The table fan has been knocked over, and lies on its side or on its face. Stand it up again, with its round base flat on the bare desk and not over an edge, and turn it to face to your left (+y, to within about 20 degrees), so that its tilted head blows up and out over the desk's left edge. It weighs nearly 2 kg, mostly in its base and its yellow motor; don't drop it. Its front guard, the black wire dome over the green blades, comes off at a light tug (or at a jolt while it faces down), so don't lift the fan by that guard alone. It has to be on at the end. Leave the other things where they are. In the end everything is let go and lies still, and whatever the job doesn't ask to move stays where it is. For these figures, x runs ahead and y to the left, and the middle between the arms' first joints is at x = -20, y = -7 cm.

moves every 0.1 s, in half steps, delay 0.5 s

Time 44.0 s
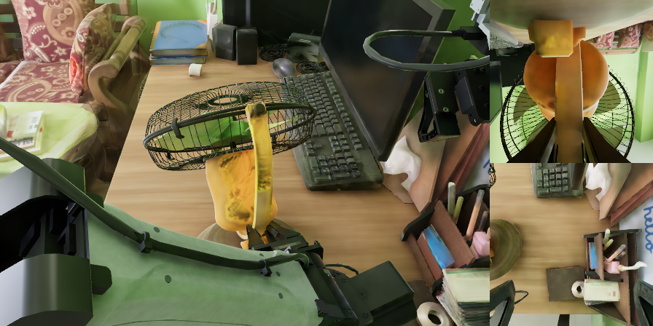C541 R564567340496589545600502504098 L503605335470522593405498470021

L492554481462514501490
L492554481460512500490
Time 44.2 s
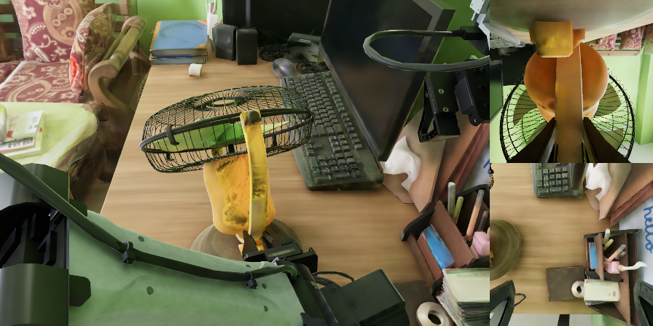C541 R564567340496589545600502504098 L502606333472523593404499472021

L492550484463512500490
L495544486466510499539
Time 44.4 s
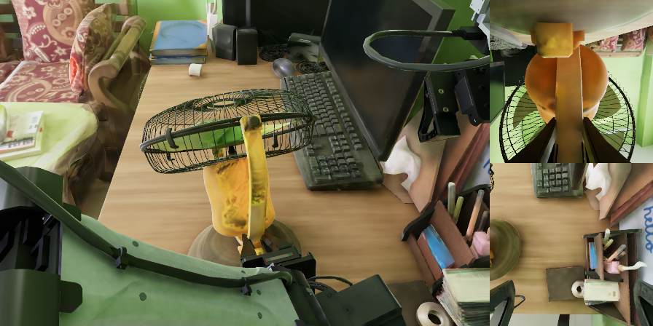C541 R564567340496589545600502504098 L502607332474523594404499473021

L496538489467508500539
L499526492473508500530
